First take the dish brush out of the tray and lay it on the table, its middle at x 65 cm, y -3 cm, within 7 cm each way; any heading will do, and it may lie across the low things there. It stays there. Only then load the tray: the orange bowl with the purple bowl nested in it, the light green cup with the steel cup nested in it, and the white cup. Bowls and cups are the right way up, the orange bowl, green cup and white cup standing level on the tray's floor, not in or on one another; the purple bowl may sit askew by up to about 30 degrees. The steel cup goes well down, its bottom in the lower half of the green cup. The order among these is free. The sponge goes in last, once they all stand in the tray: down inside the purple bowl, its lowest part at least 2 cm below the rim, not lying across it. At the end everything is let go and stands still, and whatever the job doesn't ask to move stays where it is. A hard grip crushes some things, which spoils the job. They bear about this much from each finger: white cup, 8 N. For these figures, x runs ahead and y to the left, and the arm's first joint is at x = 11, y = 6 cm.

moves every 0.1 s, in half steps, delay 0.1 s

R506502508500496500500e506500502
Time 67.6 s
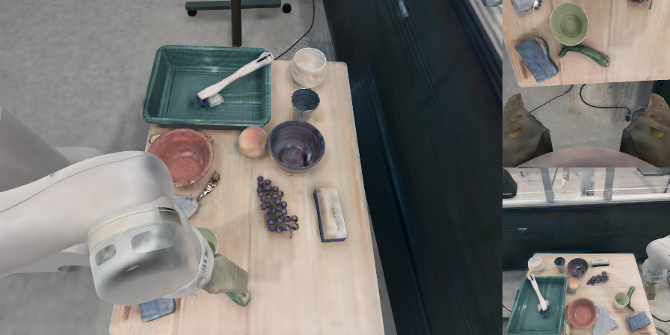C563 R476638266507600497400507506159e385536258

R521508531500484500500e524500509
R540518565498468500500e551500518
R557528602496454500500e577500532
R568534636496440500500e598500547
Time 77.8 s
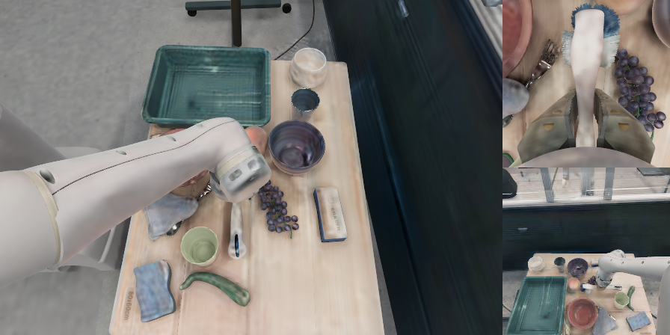C563 R490678321500598520400501498025e429544280

R498532502
R498532502
R496526500
R498520502
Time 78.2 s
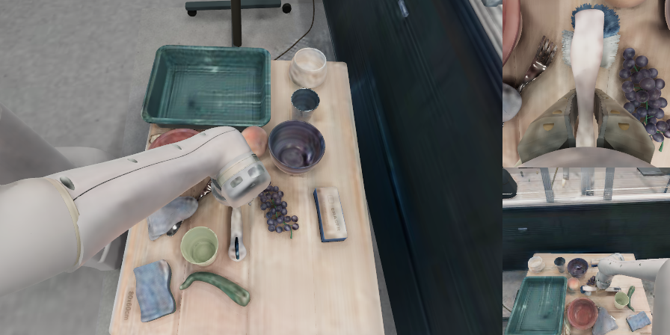C563 R490685321500598520400500498025e432548280

R498516502
R498510502500498500515
R500504500498498500515
R500502500498498500513
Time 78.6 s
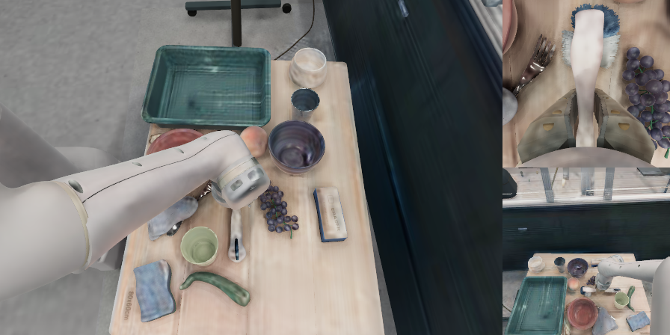C563 R490687321500598520400500498031e433549280

hold
hold
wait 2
R498454500
R498410500
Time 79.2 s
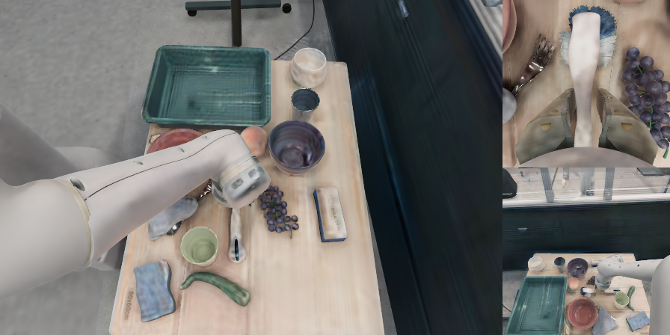C563 R489686321499598519400500497038e432548281

R499384516
R489386528
R479390539502500498519
R477392543502500498519
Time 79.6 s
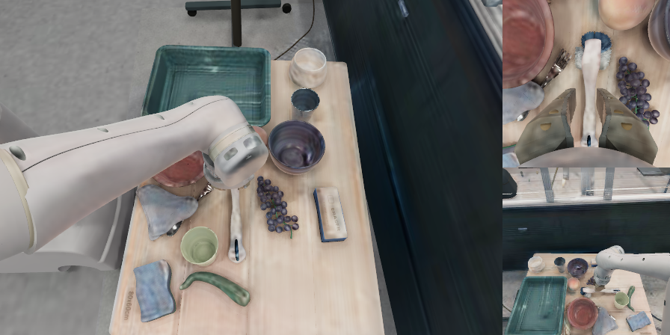C563 R486664326499598520400499497046e423537281

R487432526500500498512
R498472510
R498496502
hold
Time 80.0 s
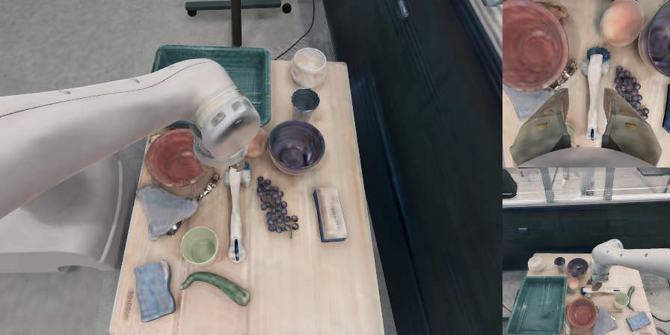C563 R484656329499598520400500497057e418531282

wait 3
R500502504500500502500e506504502
R502506512496496508500e524514509
R505512526495492518500e551530522
R507520542491490526500e575544538
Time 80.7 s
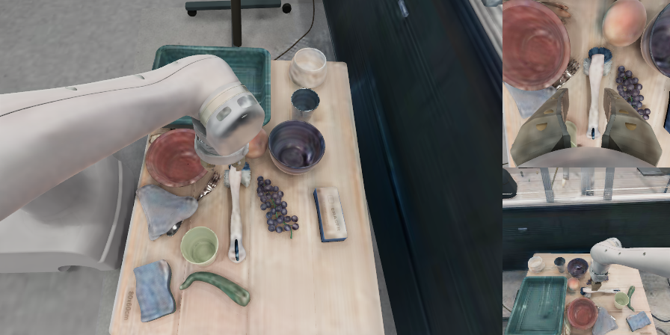C563 R484656330495598517400496495057e421533284

R506526550487486532500e590556551
R502526554485484537500e596566561
R500522554485484539500e594570569
R498518552485484537500e588570573
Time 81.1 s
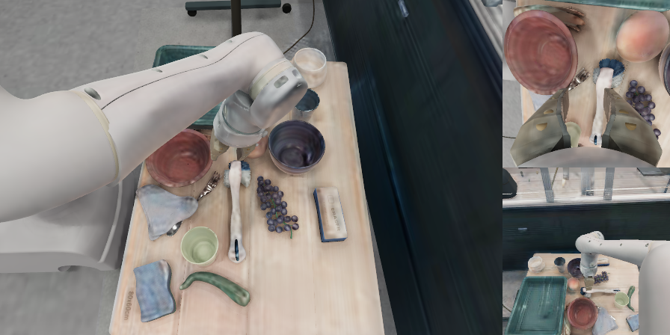C563 R485658338471595506405472488057e437543293

R498516548485482535500e578568573
R497512540485484531500e564562568
R497510532489488522500e548550554
R497508520494494514500e527530533
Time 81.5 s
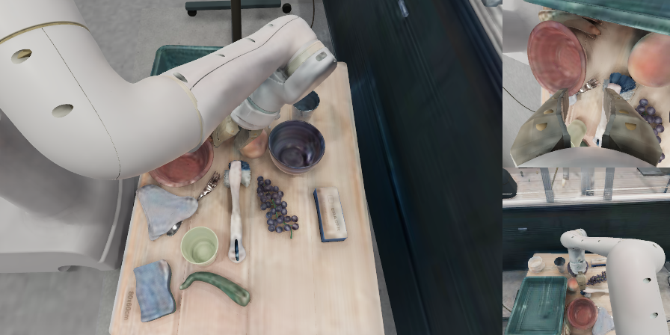C563 R484659346449585490416448482057e450555307

R498506510498498506500e513514516
R502506502
R502504498
hold
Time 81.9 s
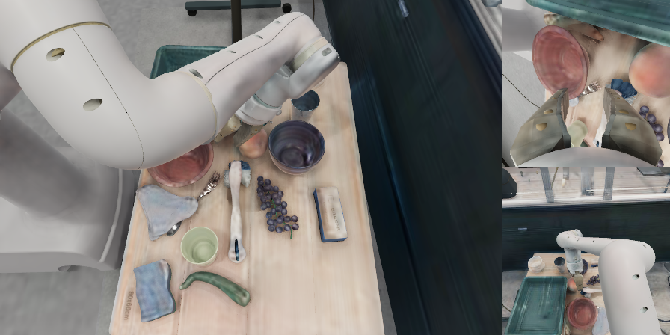C563 R484660348447584489418446482057e453557310

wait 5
R492508502
R484518505
R478522505e499482518
R476522505e499476524
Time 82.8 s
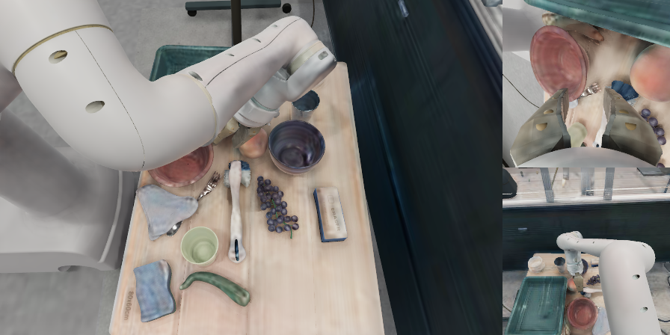C563 R481664348446584490418445482057e453557310

R482516505
R480516509
R480518509
R484514507e501486518
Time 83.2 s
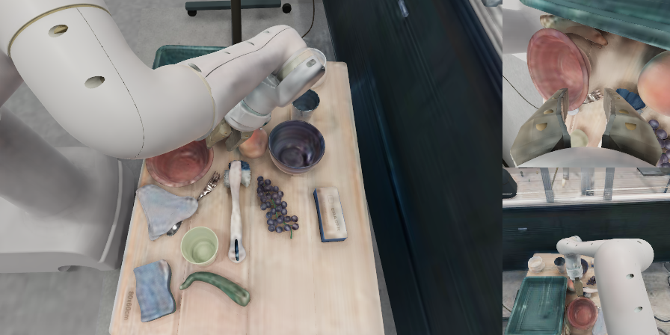C563 R478667349447584489418446482057e453555313

R486516500e501484520
R488516498
R484520501
R484522499
